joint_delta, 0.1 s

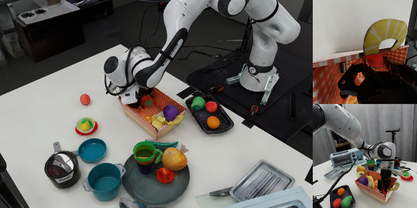R joints -21 47 0 -88 -13 107 -105, 511 -258 40, -51 -5 -86, -86 0 51, 59. Camera 1099 473 878, -49 -55 -67, -75 66 1

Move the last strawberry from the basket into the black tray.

R500500500500500500500460
